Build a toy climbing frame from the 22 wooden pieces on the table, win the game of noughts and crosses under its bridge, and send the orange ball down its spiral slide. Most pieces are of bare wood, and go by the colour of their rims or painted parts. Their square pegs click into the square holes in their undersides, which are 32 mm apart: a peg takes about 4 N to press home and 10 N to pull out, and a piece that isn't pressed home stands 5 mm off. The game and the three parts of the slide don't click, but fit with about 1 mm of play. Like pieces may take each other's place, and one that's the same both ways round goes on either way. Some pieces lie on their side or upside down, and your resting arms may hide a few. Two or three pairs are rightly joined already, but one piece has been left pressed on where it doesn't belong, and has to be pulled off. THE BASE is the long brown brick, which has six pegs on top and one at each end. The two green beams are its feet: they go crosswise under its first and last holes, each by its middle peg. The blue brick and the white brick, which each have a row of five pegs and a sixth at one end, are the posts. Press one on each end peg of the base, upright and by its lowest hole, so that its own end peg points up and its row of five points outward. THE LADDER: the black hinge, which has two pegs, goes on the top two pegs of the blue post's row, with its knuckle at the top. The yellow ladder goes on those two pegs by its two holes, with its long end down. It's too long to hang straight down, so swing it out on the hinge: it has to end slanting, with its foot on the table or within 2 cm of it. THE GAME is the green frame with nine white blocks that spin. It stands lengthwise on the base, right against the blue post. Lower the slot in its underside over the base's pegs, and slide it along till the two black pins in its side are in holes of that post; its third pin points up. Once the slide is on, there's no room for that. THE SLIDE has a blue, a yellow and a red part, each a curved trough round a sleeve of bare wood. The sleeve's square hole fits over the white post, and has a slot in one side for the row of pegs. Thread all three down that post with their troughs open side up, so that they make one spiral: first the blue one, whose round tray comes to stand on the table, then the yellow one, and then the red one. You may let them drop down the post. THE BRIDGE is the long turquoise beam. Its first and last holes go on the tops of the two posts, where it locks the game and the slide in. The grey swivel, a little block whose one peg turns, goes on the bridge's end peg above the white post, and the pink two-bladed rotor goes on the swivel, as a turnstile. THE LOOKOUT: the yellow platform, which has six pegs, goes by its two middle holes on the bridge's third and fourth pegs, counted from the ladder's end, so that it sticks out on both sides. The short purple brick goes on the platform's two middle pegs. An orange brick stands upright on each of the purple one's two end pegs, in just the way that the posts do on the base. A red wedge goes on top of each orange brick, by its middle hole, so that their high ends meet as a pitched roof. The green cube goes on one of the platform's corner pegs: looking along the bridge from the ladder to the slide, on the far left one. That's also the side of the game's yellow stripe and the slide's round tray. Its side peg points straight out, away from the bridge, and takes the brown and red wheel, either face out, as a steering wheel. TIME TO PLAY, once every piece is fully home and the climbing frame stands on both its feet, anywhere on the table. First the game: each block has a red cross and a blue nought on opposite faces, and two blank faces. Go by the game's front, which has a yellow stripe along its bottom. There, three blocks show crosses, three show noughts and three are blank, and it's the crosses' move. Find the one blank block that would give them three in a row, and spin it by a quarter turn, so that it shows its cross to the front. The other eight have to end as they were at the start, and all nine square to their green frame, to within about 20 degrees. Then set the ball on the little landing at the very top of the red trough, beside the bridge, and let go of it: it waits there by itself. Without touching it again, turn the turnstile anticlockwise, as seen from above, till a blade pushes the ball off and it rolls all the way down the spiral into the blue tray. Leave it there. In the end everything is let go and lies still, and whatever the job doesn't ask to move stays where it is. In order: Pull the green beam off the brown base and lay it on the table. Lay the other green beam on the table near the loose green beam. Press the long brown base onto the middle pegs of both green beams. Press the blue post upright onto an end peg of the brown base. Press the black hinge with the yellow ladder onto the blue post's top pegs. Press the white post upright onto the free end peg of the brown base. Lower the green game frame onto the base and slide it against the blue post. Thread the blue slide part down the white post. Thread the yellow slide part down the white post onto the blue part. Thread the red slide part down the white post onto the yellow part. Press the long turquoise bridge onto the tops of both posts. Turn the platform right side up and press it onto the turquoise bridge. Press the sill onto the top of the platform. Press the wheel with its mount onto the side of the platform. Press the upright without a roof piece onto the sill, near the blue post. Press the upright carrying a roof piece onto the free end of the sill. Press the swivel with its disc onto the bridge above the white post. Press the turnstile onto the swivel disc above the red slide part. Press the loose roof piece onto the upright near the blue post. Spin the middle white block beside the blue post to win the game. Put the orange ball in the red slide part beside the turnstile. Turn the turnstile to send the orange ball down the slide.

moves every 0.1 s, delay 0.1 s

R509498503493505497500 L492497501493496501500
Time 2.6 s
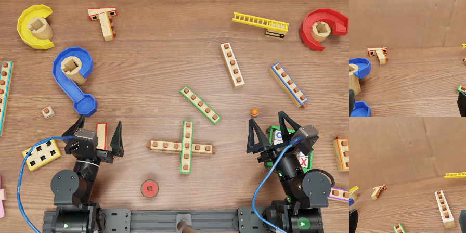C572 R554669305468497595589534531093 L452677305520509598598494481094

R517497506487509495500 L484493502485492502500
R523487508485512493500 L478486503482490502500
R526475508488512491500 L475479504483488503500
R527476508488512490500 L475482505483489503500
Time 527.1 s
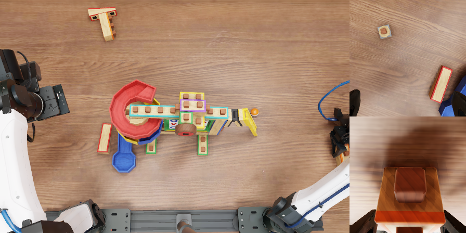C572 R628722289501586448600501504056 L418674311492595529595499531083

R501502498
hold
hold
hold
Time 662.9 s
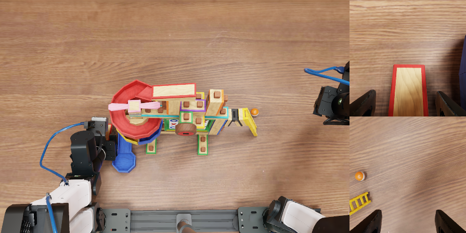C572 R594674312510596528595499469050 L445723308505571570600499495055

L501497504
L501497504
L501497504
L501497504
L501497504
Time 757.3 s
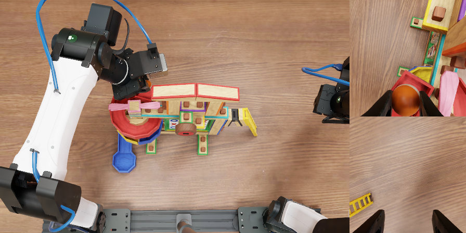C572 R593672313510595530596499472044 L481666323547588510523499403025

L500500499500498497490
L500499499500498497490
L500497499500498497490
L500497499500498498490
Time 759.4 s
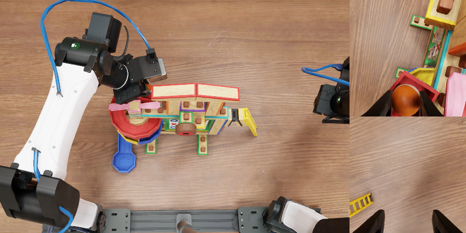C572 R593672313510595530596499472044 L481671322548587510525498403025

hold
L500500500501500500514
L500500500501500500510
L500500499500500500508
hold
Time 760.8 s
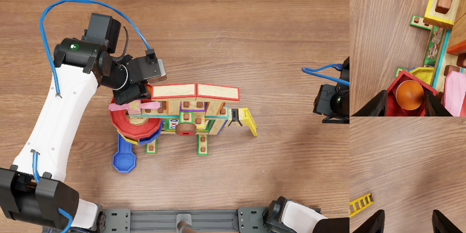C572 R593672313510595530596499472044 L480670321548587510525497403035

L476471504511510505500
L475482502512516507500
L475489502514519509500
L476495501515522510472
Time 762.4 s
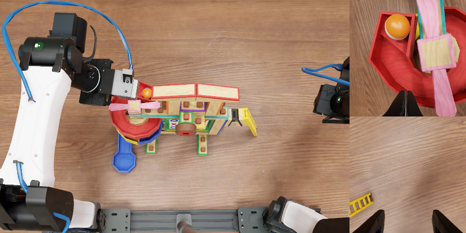C572 R593672313510595530596499472044 L464668319539591512487518402003

L497501501
L497501501
L497501501
L497501501
L497501501
L498501501
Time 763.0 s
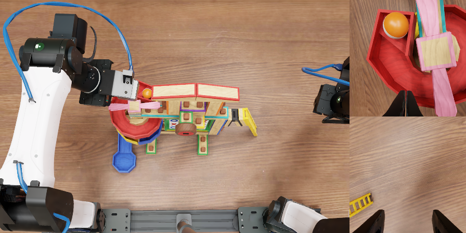C572 R593672313510595530596499472044 L464668319539591512486518403003

hold
hold
hold
hold
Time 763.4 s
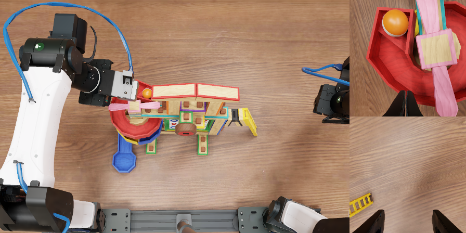C572 R593672313510595530596499472044 L464668319538592512485519403003

L499504500
L499507500
L499509499
L500508499
L500508499
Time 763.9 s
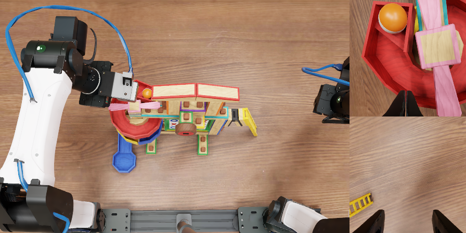C572 R593672313510595530596499472044 L463671319538592512486519403003

L499507500
L499506500
L500503500
hold
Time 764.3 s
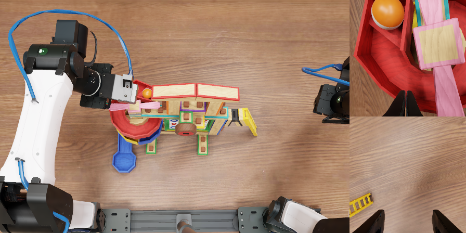C572 R593672313510595530596499472044 L463673319538592512486519403003

hold
hold
L498500492
L496500486499500499500
L496499485
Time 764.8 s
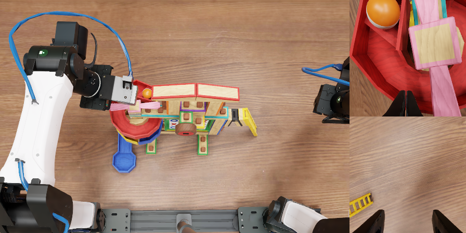C572 R593672313510595530596499472044 L462674318538592512486518403003

L497499488
L499500489
L500500489
L500500488
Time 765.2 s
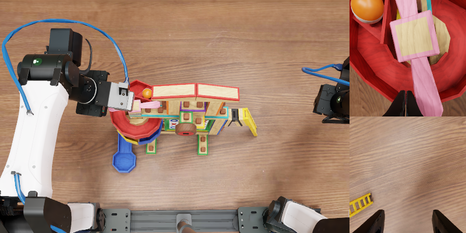C572 R593672313510595530596499472044 L461674315538592513486520403003

L501500488
L501500487
L502500487498500498500
L504500486497500498500
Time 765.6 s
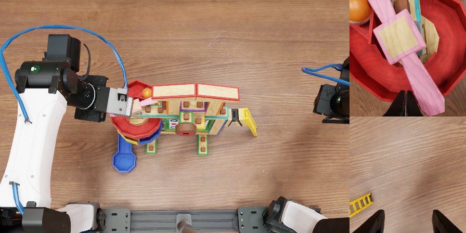C572 R593672313510595530596499472044 L460673312537592514486521403003

L506500485497501498500
L507501485497501498500
L509500485497501498500
L509500485497500499500
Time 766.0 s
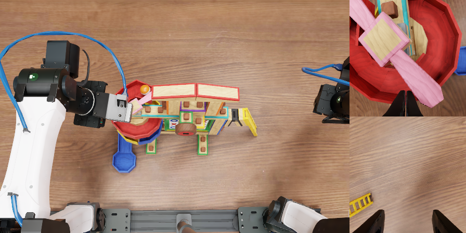C572 R593672313510595530596499472044 L460673308537592514486521403003

L510501486497500499500
L508501489497499499500
L507501490497499499500
L508501491
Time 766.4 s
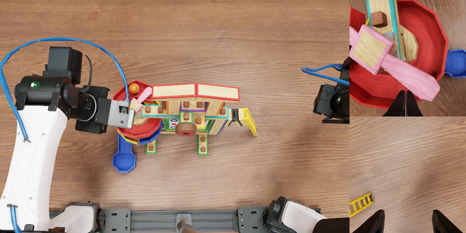C572 R593672313510595530596499472044 L462673305538591514485521403003

L509501490498499499500
L510501490
L508501491
L506501495
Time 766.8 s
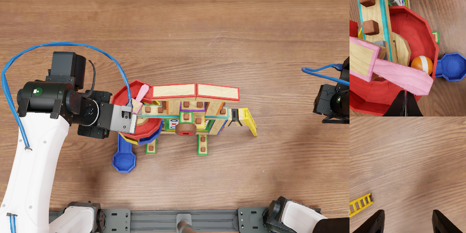C572 R593672313510595530596499472044 L464673302538591514485521403003

L504502497
L504502498
L504502498
L503501498
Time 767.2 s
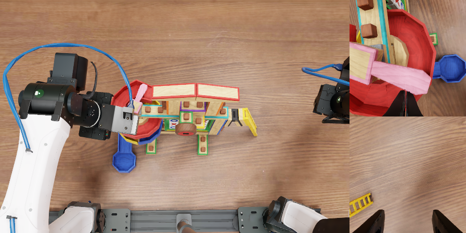C572 R593672313510595530596499472044 L464673302538591514485520403003

L502501499
hold
hold
hold
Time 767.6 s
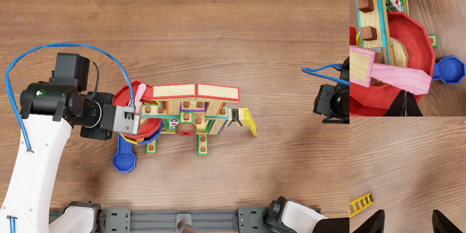C572 R593672313510595530596499472044 L465673302538591513486520403003

L498489502
L497477505
L491476512500492501500
L486481516500484502500
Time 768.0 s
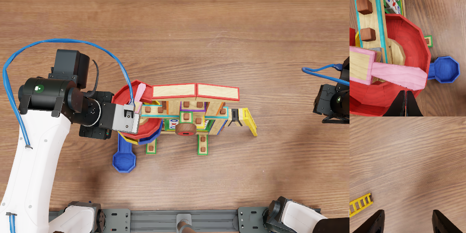C572 R593672313510595530596499472044 L465670301538592511487517402003

L480495514497477502500
L478502514495474502500
L477505512494473502500
L478506511494472502500
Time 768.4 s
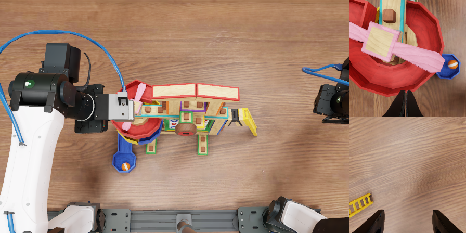C572 R593672313510595530596499472044 L460669304534593514506512401003

L477506510495472502500
L477506509496472501500
L476506509496472501500
L477505508496472501500
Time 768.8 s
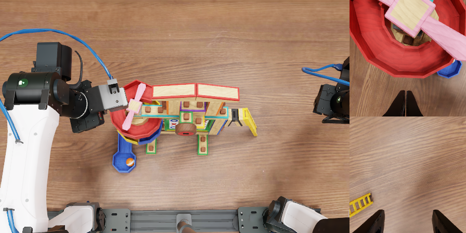C572 R593672313510595530596499472044 L454670307529594517532507406003

L477504508496472501500
L476504507497472501500
L475504507497472501500
L475505506497471501500
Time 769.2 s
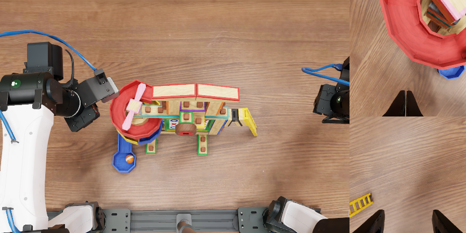C572 R593672313510595530596499472044 L449671308524595520553504415003

L475504506497471501500
L475504505498471501500
L475504505498472501500
L474504504498472500500
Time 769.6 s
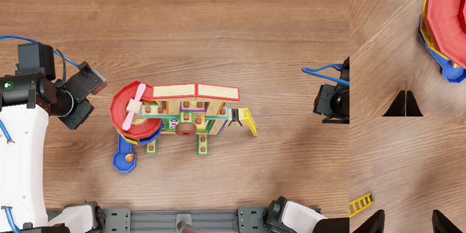C572 R593672313510595530596499472044 L443673310518596523574502433003

L474503504499471500500
L474504504499471500500
L475503502499471501500
L474503502499471501500
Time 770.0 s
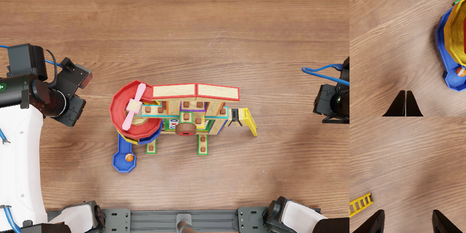C572 R593672313510595530596499472044 L436674311511596525591500458003

L473503502500471501500
L472503501500471501500
L473502500500472500500
L474501500501472500500
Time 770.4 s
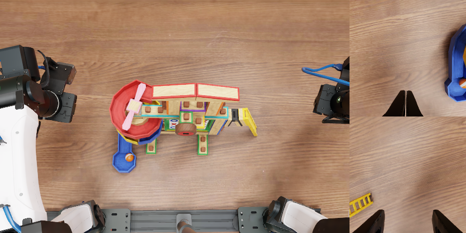C572 R593672313510595530596499472044 L430675311505596526599500485003

L480501500501479501500
L482500499501481501500
L482498500502482501500
L481497500503482502500
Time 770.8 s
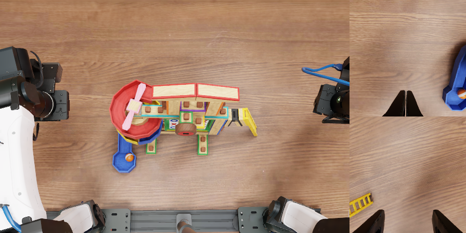C572 R593672313510595530596499472044 L426675311500596527600498505003

L485497500502487502500
L485496499502488502500
L484495499503487502500
L483494499503485502500
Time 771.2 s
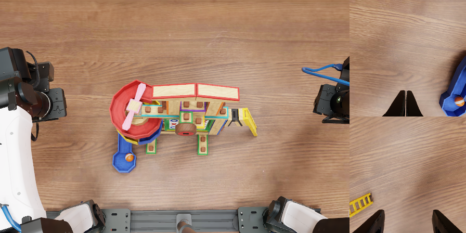C572 R593672313510595530596499472044 L423675311498596527598497518003

L484494499503486502500
L486494499503489502500
L488494500503493503500
L490494500503495503500
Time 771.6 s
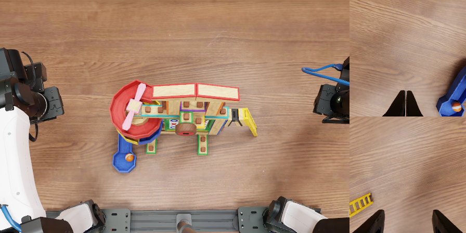C572 R593672313510595530596499472044 L421675311496596527596496528003

L491494500503497503500
L492494500503497503500
L492494500503498503500
L494496499502498503500
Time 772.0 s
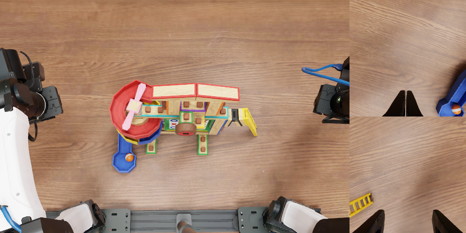C572 R593672313510595530596499472044 L420675311494596528595497530003

L496498499
L498500499
hold
hold
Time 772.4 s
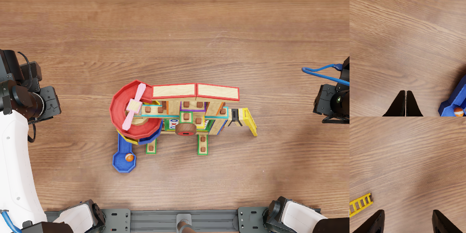C572 R593672313510595530596499472044 L419674311492595530595498531003

hold
hold
L500500500500500500540
L500500500500500500540
L500500500500500500540
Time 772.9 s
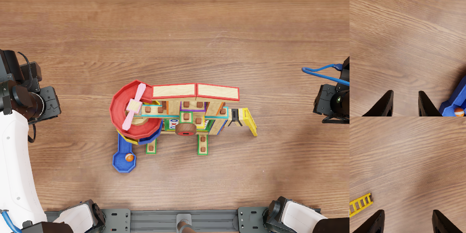C572 R593672313510595530596499472044 L419674311492595529595499532033

L500500501500500500540
L500500500500500500539
L500500500500500500520
L500500500500500500506
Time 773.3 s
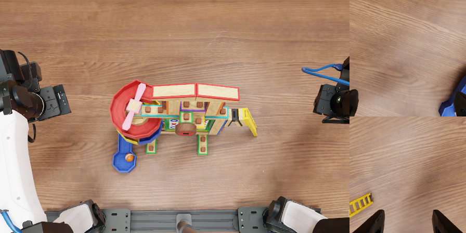C572 R593672313510595530596499472044 L419674311492595529595499532090

hold
hold
hold
hold
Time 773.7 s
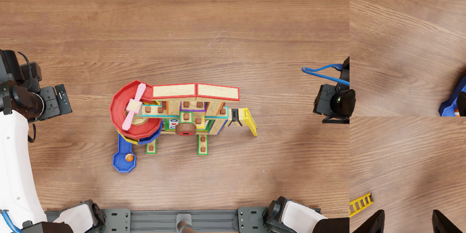C572 R593672313510595530596499472044 L419674311492595529595499532092

hold
hold
hold
hold
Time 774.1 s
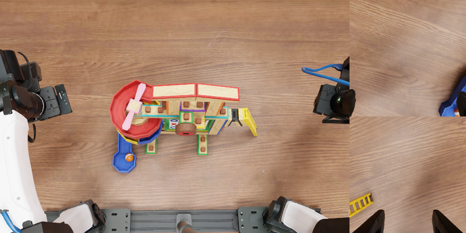C572 R593672313510595530596499472044 L419674311492595529595499532092

hold
hold
hold
hold
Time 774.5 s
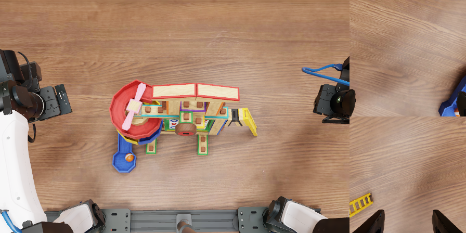C572 R593672313510595530596499472044 L419674311492595529595499532092

done
